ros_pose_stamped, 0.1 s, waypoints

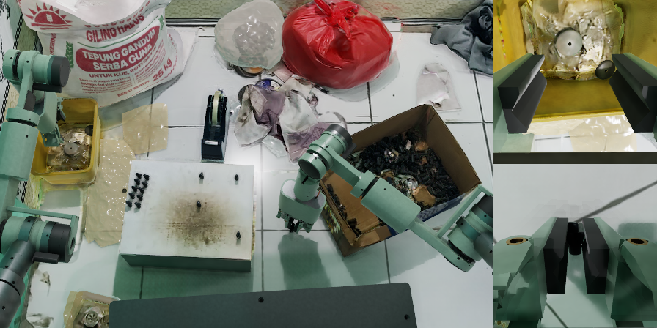R 410 -104 42, -4 3 -100, -51 -86 -1, 9. L 647 444 162, 12 6 -99, 99 -3 11, 45. Camera 13 37 1355, 40 -2 -92, -6 -100 0
right_pose: {position: {x: 0.4096, y: -0.1035, z: 0.0419}, orientation: {x: -0.964, y: 0.266, z: 0.023, w: 0.010}}
right_gripper: {position: 0.0094}
left_pose: {position: {x: 0.6465, y: 0.4443, z: 0.1617}, orientation: {x: 0.716, y: 0.695, z: 0.063, w: 0.018}}
left_gripper: {position: 0.0446}

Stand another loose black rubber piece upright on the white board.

right_pose: {position: {x: 0.4098, y: -0.1013, z: 0.0984}, orientation: {x: -0.987, y: 0.150, z: -0.002, w: 0.047}}
right_gripper: {position: 0.0052}
left_pose: {position: {x: 0.6471, y: 0.4442, z: 0.1624}, orientation: {x: 0.717, y: 0.694, z: 0.061, w: 0.022}}
left_gripper: {position: 0.0464}
